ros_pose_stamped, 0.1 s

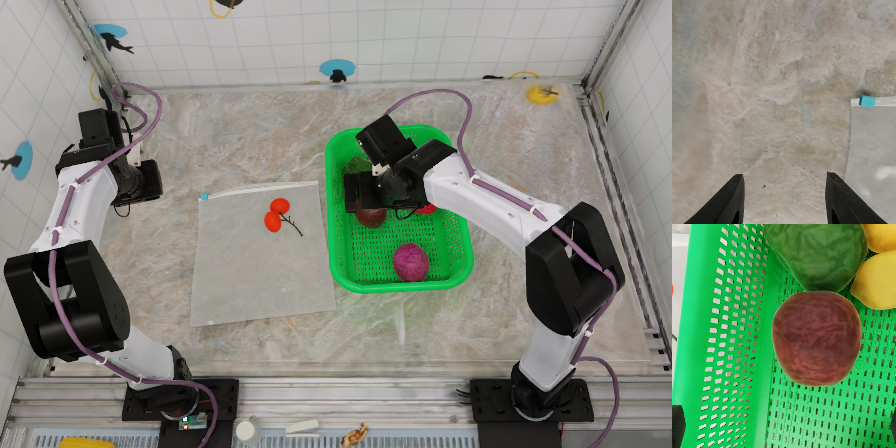R 340 -41 139, 37 26 -89, 18 -96 -20, 95. L 365 396 143, 44 11 -89, 23 -97 0, 34. Camera -177 -10 947, 50 4 -87, 1 -100 -4
right_pose: {position: {x: 0.3405, y: -0.0408, z: 0.1391}, orientation: {x: -0.970, y: -0.067, z: -0.201, w: 0.119}}
right_gripper: {position: 0.0954}
left_pose: {position: {x: 0.3645, y: 0.3956, z: 0.1433}, orientation: {x: -0.966, y: -0.115, z: -0.230, w: 0.028}}
left_gripper: {position: 0.0341}

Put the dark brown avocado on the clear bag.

right_pose: {position: {x: 0.3477, y: -0.0462, z: 0.1194}, orientation: {x: -0.969, y: -0.080, z: -0.201, w: 0.116}}
right_gripper: {position: 0.0958}
left_pose: {position: {x: 0.3644, y: 0.3956, z: 0.1433}, orientation: {x: -0.966, y: -0.115, z: -0.230, w: 0.028}}
left_gripper: {position: 0.0337}
